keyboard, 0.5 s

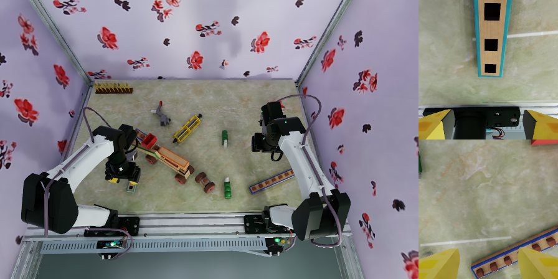R 227 752 383, 2 97 24, 100 -2 -3, 48. L -303 823 269, -4 96 -26, 100 2 -7, 57. Camera 912, 2 88 48, 100 -2 0

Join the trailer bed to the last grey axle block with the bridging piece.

R> x1 L> a2 f13 s5 k1 e1
